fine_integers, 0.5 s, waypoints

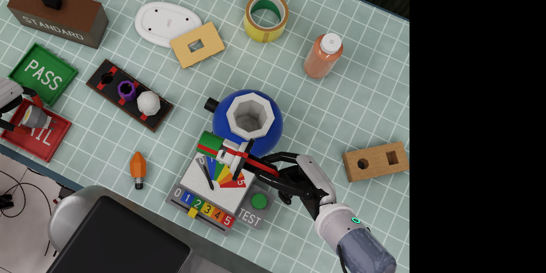R 391 -54 293, -5 100 2, 70 4 -71, 25, tips -13 72 145, -28 112 142, -27 76 81, -46 83 80, -63 89 75. L 302 421 73, 9 -79 -61, 99 12 0, 45, tips 13 62 145, 28 122 143, 26 80 79, 43 81 74, 61 89 69. Camera 230 -36 1109, 19 10 -98, 47 -88 0
39092,-5433,29348,-14512,-6319,-5729,2524,-1259,7220,14456,-2808,11202,14234,-2726,7636,8126,-4588,8261,7964,-6348,8887,7477,30178,42086,7305,15613,17573,-7677,4484,1348,6152,14468,2826,12227,14269,2595,7955,7898,4323,8146,7418,6109,8897,6910

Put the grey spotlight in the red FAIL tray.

39100,-5420,29372,-14534,-6386,-5728,0,-1261,7192,14466,-2812,11270,14263,-2726,7636,8126,-4588,8261,7964,-6348,8887,7476,30096,41816,4905,15569,17594,-7697,0,1353,6066,14487,2827,12206,14264,2595,7955,7898,4323,8146,7418,6109,8897,6910
